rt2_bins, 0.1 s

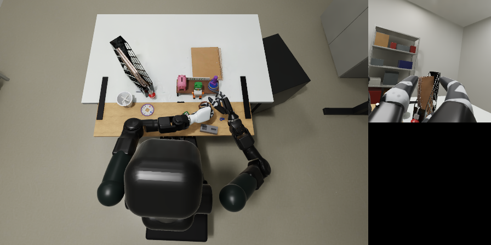R 457 -156 314, 35 85 39, 89 -43 14, 29, tips 8 47 211, 14 91 203, -3 55 138, -25 64 135, -47 75 136. L 465 -160 94, 58 -31 -75, -6 -94 34, 73, tips 4 29 178, 14 148 185, 25 88 133, 47 96 126, 69 107 120. Camera 31 -35 1120, 32 0 -95, 4 -100 1

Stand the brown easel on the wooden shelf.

0 128 128 128 128 128 128 154 128 128 128 128 128 128 128 128 128 128 128 128 128 128 128 129 124 125 145 110 122 185 128 128 128 128 128 128 128 128 128 128 128 128 128 128 128
